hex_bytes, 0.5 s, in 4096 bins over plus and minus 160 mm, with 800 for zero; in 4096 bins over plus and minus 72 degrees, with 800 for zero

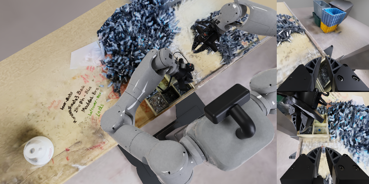R 276 1043 447, -44 85 -30, -56 0 83, 10. L 255 1084 306, 67 73 -12, -4 -13 -99, 21. Camera 1176, -1 98 22, 100 1 0

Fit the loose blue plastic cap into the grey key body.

800800800800800800FFF5056C47438424AD8CEBB0
